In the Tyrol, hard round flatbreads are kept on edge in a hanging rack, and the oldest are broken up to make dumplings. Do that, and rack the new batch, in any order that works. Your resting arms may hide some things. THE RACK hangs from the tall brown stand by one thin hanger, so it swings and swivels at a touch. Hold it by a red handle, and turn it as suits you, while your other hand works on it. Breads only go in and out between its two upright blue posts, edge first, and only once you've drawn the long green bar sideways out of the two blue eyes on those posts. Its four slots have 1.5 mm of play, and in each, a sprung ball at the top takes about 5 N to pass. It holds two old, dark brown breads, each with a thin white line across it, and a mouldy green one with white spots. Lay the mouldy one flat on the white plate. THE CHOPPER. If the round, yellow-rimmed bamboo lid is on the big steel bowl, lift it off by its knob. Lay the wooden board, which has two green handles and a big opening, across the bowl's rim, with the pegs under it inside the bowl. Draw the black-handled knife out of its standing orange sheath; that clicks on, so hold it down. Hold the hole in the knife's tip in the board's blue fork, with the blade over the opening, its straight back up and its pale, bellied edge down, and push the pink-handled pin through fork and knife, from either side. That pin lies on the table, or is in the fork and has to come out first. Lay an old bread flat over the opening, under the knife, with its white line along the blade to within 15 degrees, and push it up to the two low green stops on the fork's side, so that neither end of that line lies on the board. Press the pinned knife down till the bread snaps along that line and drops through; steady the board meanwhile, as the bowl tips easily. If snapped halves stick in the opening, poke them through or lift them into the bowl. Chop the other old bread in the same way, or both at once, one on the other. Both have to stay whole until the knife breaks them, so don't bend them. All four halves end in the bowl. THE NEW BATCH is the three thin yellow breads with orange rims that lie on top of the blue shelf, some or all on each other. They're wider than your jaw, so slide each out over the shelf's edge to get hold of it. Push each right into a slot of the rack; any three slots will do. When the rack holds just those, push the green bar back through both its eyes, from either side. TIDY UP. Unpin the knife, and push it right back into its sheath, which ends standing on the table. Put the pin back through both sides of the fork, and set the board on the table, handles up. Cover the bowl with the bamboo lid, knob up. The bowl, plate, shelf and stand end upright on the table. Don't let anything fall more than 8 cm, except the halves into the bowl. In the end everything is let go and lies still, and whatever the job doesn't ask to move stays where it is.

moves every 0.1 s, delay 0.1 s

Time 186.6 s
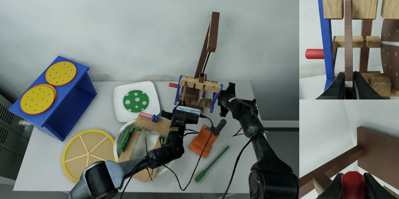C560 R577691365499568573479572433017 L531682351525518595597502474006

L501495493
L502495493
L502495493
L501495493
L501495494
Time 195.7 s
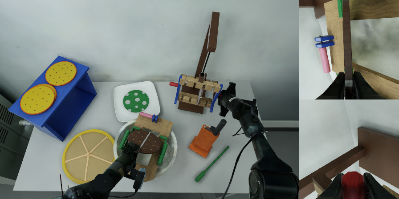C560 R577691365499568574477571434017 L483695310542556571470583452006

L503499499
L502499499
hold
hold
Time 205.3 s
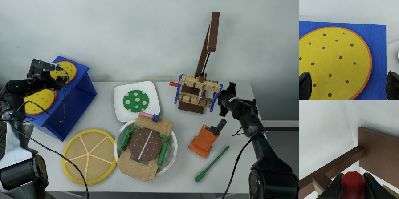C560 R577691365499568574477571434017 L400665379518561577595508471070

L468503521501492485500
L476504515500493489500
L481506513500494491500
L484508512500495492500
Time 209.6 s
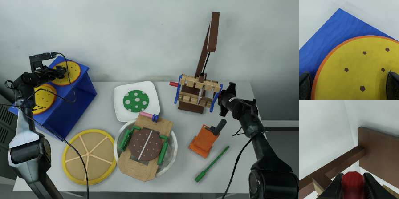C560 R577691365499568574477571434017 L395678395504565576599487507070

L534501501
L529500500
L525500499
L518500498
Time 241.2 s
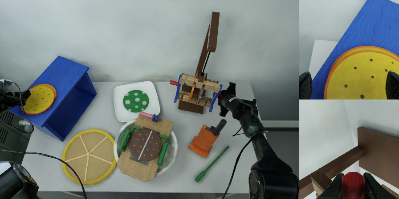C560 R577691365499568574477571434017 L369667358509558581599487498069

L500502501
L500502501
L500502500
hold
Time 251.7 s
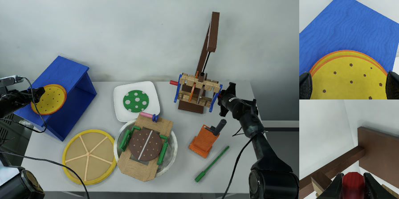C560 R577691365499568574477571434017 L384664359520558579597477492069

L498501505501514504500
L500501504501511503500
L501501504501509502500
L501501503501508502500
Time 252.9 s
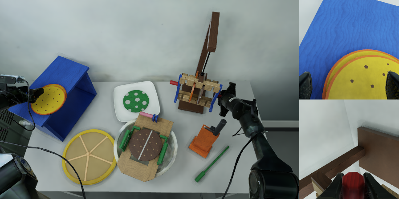C560 R577691365499568574477571434017 L381668363529559575595486474069

L503496498
L503497499
L502497500
L501497500
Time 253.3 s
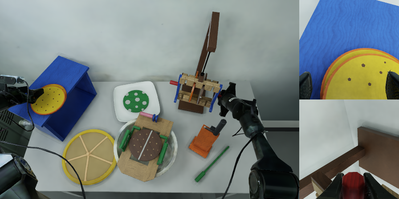C560 R577691365499568574477571434017 L381668363531559575595485472069

L501498500
hold
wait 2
L502507504
L503514507
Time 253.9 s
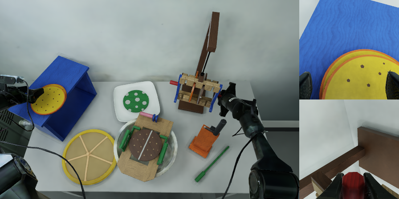C560 R577691365499568574477571434017 L382668363531559575595485472069

L504520509
L504523510
L503522508
L502520505
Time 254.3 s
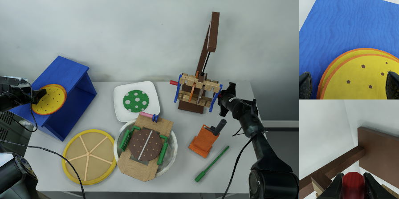C560 R577691365499568574477571434017 L383672364531558575595486471069

L501515503
L501511503
L509508498
L518508494
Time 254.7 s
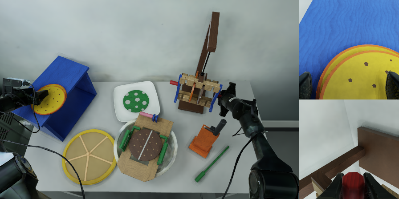C560 R577691365499568574477571434017 L384675364531559575595485472069

L521506492
L520501493
L513500496
L508501498
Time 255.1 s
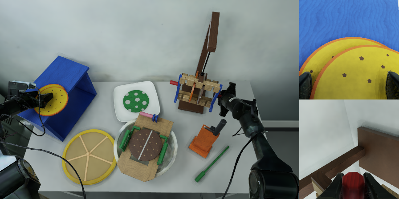C560 R577691365499568574477571434017 L388675361531559575595485472069

L502491501
L498482503
L499476501499495498500
L502478497498491495500
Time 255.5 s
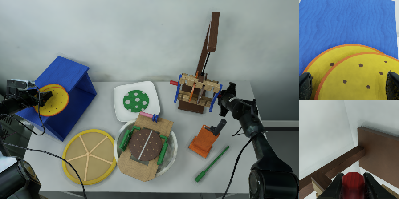C560 R577691365499568574477571434017 L388670363530557576595486473069

L507485490498485492500
L511485487499482491500
L513490485500479489500
L513494484500478489500
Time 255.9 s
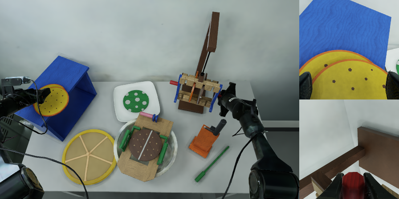C560 R577691365499568574477571434017 L391664358523556580596476490069

L513496483501478488500
L513497483502478488500
L513498482503478488460
L513499482503478488460
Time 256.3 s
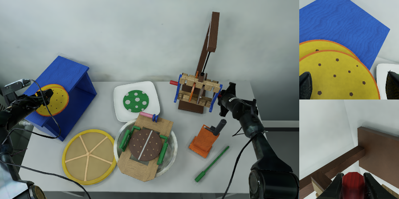C560 R577691365499568574477571434017 L396663352510553584592463512055

L512501482504478488471
L511502481505479488491
L510503481506480488500
L509503480507480487500
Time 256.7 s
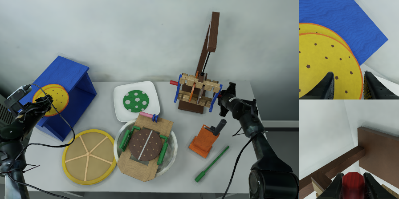C560 R577691365499568574477571434017 L402663345497548588579447531026

L508504481509481487500
L507505482510482487500
L506506483512484487500
L505507484513485487500
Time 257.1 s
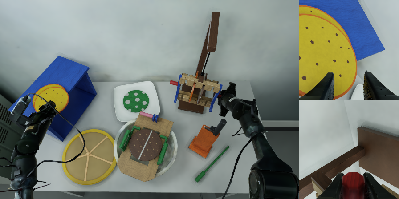C560 R577691365499568574477571434017 L405664340488541590564434539026

L503508486514486486500
L503508487513484486500
L499505491510490491500
L497506492510491493500
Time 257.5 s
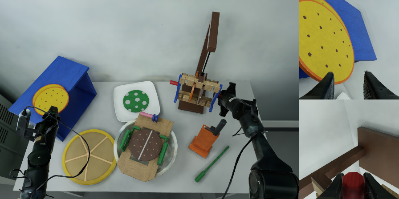C560 R577691365499568574477571434017 L407667336480532592546420538026

L498505495509495495500
L501507494513495493500
L503507495516494490500
L503507494518493488500
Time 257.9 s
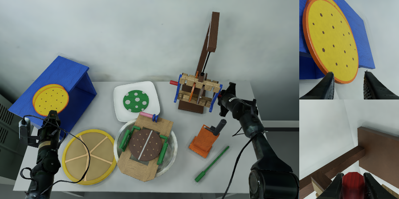C560 R577691365499568574477571434017 L407670334475526593535412533026

L501507495519492487500
L499509496519492487500
L499506498513494491500
L499508500511495492500
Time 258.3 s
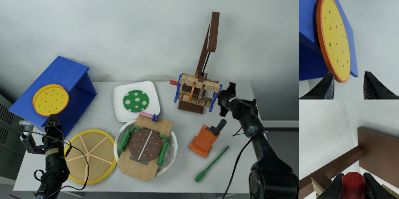C560 R577691365499568574477571434017 L406673333469512594517403517026

L500509501510496492500
L500509500512496492500
L499508501511497492500
L498507502510497493500
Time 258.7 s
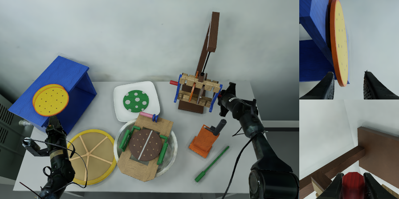C560 R577691365499568574477571434017 L405676333464506593505400508026

L499507504509498494500
L501504504508500496500
L503502502505501499500
L505501501502502501500
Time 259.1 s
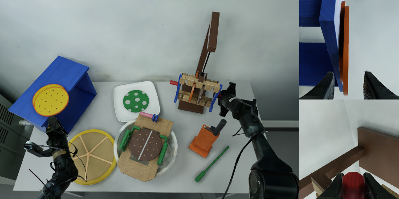C560 R577691365499568574477571434017 L404677334462501592498400501026

L505501501
L505502501
L504502501
L504501500
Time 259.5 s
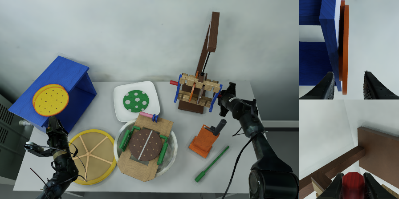C560 R577691365499568574477571434017 L404677334462501593499400501026

L503501500
hold
hold
hold
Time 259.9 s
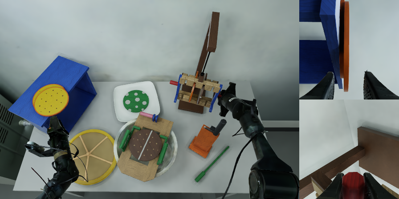C560 R577691365499568574477571434017 L405677334463500593500400501026

hold
L496500509
L492500516
L491498518
L491496517
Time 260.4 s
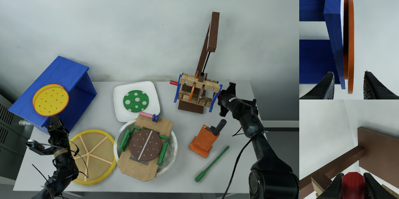C560 R577691365499568574477571434017 L404678338464501593501400502026

L492496514
L492497513
L493497511
L494497508
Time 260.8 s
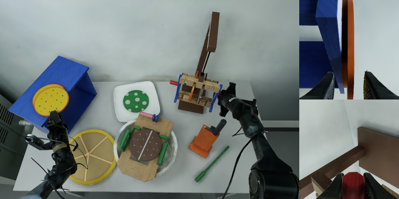C560 R577691365499568574477571434017 L403678342464501593501400501026

L494497508
L494497509
L494497510
L495498507
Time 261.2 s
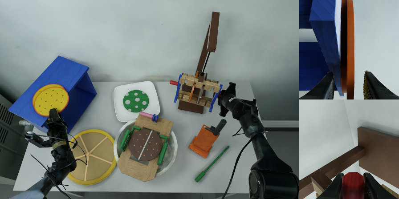C560 R577691365499568574477571434017 L402678344464500593501400501026

L496498504
L496498503
L496498502
L497498502
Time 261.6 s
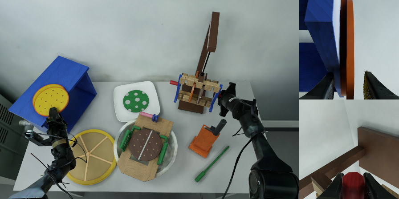C560 R577691365499568574477571434017 L402678345464500593501400501026

L497498502
L497498501
L497498501
L497498500
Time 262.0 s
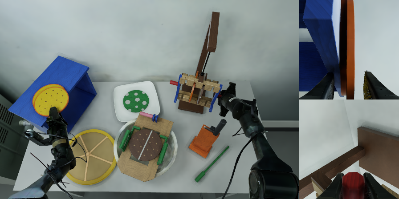C560 R577691365499568574477571434017 L402678345465501594500400501026

L497498500
L497498500501498500474
L497498500501498500474
L497497500501499500488
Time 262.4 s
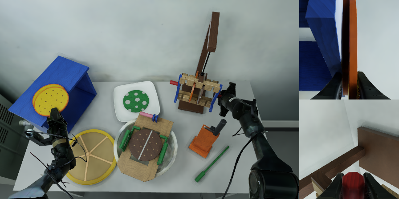C560 R577691365499568574477571434017 L402678345465502594500400502011

L497497500501499500489
L497497500501499500489
L502487496501500502490
L508476492501501503490
L522474491500504508490
L536475492500508512490
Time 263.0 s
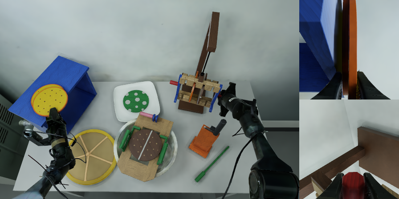C560 R577691365499568574477571434017 L402675344464502593502400503011

L540482494499509513490
L543488495499510515490
L545491495499510517490
L538492495499509515490
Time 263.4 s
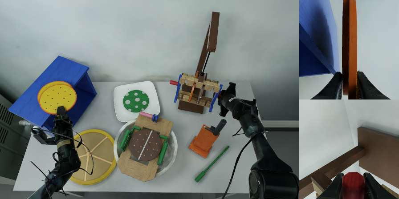C560 R577691365499568574477571434017 L415671343474500596517402505011

L539492493500509515490
L542493492500509516490
L537494493501508514490
L538495493501508516490
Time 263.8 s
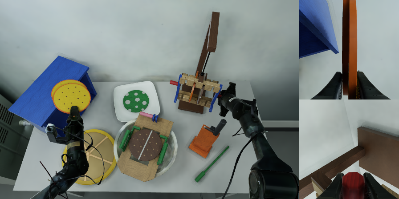C560 R577691365499568574477571434017 L429670341484498599535406504011

L541497493501509516490
L537498494500508515490
L539499494500509516490
L542499495500509516490
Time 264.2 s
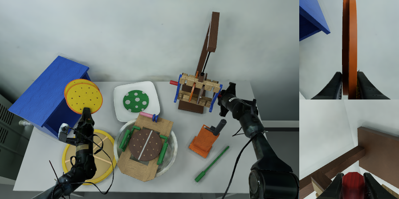C560 R577691365499568574477571434017 L439671340492498600548412502011

L539498495501508515490
L541498495501508515490
L543498494501508516490
L540497494501508515490
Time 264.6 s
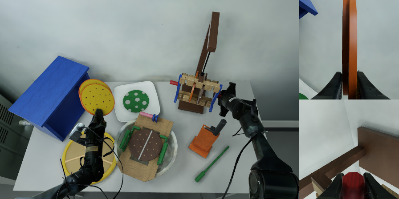C560 R577691365499568574477571434017 L451672339501498600562421498011

L541498493501508515490
L543498492501508516490
L541499492501508515490
L542499492501508515490
